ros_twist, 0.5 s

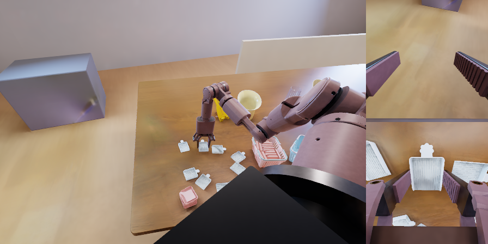R 486 -496 34, -1 0 -100, -58 -81 1, 50. L 584 433 33, 75 -1 -67, -2 -100 -1, 81. Base. Head -37 41. Camera 48 -37 753, 60 -45 -66, -60 -80 0

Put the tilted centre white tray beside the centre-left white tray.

right_twist: {linear: {x: 0.055, y: 0.012, z: -0.003}, angular: {x: 0.00, y: 0.00, z: 0.36}}
right_gripper: {position: 0.044}
left_twist: {linear: {x: 0.000, y: 0.000, z: 0.000}, angular: {x: 0.00, y: 0.00, z: 0.00}}
left_gripper: {position: 0.081}
cmd_vel: {linear: {x: 0.000, y: 0.000}, angular: {z: 0.000}}
head: {pan: 0.00, tilt: 0.00}
